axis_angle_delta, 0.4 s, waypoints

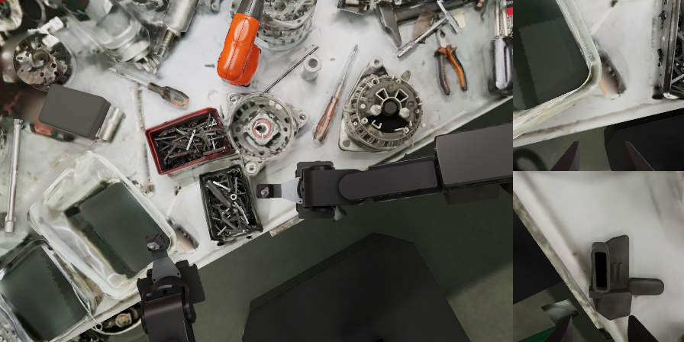R 435 -36 89, 1 0 -100, 89 -46 1, 33. L 434 254 160, 33 -9 -94, -25 -97 0, 25. Camera 455 74 1212, 6 -3 -100, -48 -88 0

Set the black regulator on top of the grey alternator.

right position: 0.0 -0.1 -5.4; rotation: 0.01 0.38 0.92 0.9; gripper: 3.4
left position: 0.0 0.0 0.0; gripper: 2.6
